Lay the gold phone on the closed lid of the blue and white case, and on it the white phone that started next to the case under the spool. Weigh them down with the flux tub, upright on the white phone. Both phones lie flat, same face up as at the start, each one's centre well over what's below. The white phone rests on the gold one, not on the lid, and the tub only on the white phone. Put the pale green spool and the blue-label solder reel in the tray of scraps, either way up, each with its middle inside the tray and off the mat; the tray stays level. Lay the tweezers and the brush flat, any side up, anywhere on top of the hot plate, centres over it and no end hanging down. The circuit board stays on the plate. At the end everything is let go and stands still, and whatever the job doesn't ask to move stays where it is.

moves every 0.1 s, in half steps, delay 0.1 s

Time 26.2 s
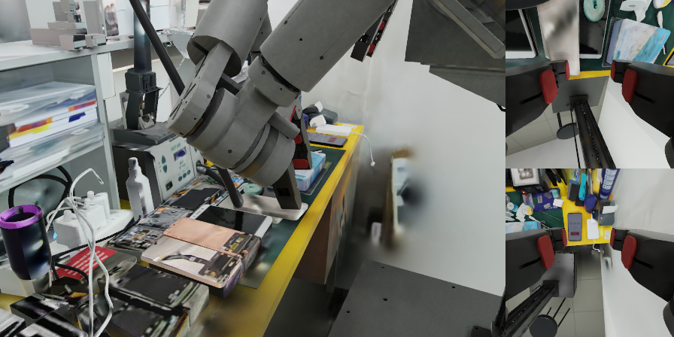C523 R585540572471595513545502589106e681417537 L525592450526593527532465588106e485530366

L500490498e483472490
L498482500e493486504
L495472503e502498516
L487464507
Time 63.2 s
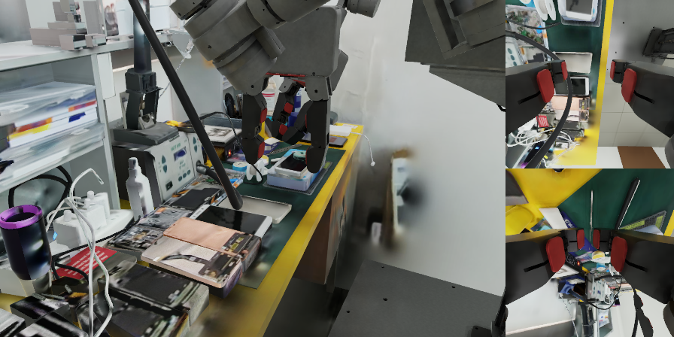C523 R524598538461587469562500422030e585440546 L517575441501600500592499461106e485502394

R500506500
R500504500500500500505
R500504500500500500511
R500506500
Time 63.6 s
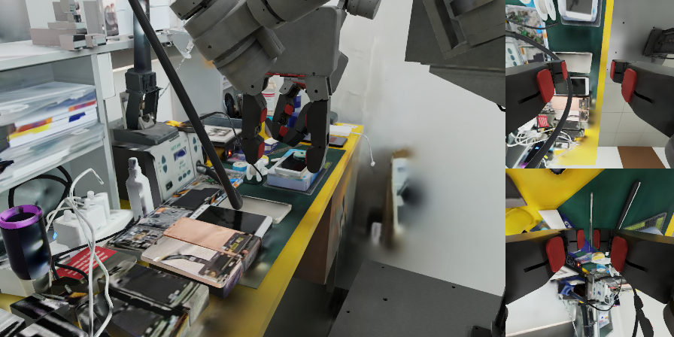C523 R524599538461587469562500422029e585441547 L517575441501600500592499461106e485502394

R500506500
R500504500500498500509
R500504500500498500508
R500506500
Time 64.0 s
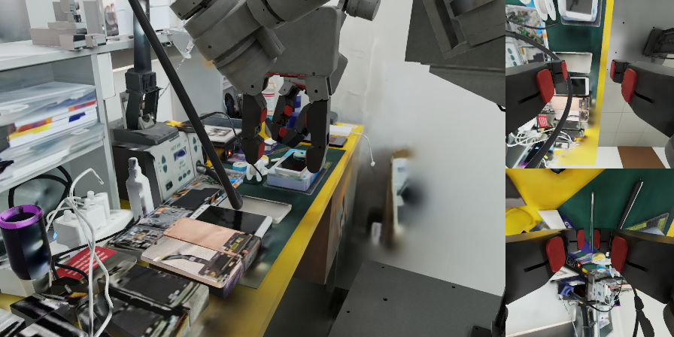C523 R523600538461587469562500422027e584442547 L517575441501600500592499461106e485502394

R502506500
R502504500500500500513
R500504500
R500504500
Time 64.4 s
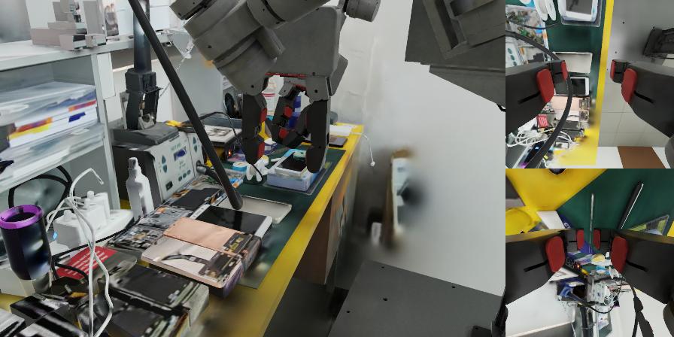C523 R524601538461587469563500422023e584443548 L517575441501600500592499461106e485502394

R500504500500500500507
hold
R500504500
R500500500
